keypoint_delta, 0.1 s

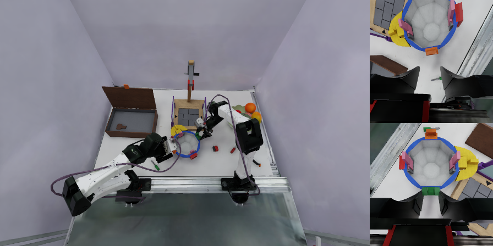R 104 866 407, -70 59 -40, -51 -1 86, 44. L -97 844 296, 58 73 37, 35 18 -92, 63. Camera 973, 1 87 50, 100 -2 0

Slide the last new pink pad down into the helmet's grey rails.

R501500499478499537522500461 L502511500531470500515486505
